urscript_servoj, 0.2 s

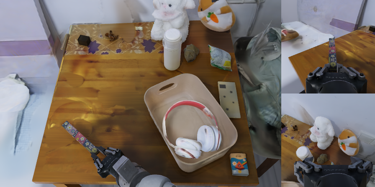R joints -117 -57 66 89 146 -28 22, 665 -216 333, 56 9 -83, 16 -99 -1, 102. L joints 90 -67 -10 -115 -37 10 -63, 422 314 69, 75 47 -46, 52 -85 0, 20. Camera 65 199 878, 53 -10 -84, -29 -95 -8
servoj([-2.0392, -1.0019, 1.1525, 1.5540, 2.5543, -0.4972, 0.3813]) # right
rq_move(0) # right
servoj([1.5722, -1.1697, -0.1693, -2.0093, -0.6402, 0.1733, -1.0917]) # left
rq_move(205) # left

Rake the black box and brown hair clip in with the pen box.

servoj([1.5736, -1.0591, -0.2120, -2.0590, -0.6936, 0.2101, -0.9677]) # left
rq_move(223) # left
